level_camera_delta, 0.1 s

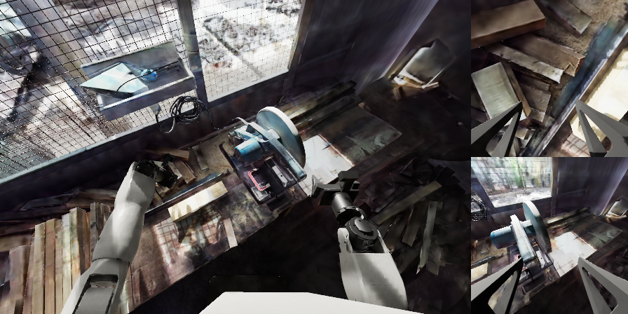R 305 589 292, 0 35 94, 100 1 0, 89. L -337 829 416, 10 94 32, 88 7 -47, 86. Base. Camera 949, -1 84 54, 100 1 0

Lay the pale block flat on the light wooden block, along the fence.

L464493517504484498502 B500500500
